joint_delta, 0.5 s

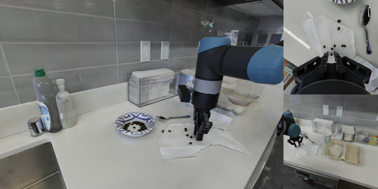R joints -186 -89 128 -128 -90 -51, 422 90 28, -1 0 -100, 71 -71 -1, 23. Camera 225 489 322, 74 -57 -36, -61 -80 1

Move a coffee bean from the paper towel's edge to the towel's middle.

R512492462544500516501
